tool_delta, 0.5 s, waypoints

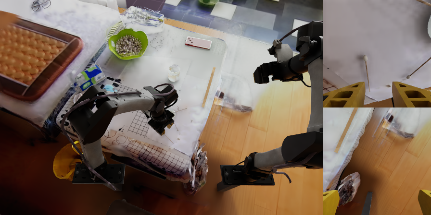R 398 552 448, -5 91 40, 99 1 11, 84. L 17 805 351, 25 96 -13, 71 -9 69, 26. Camera 849, 0 87 50, 100 0 0

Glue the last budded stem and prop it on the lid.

R493504471495507512510 L500500500500500500499
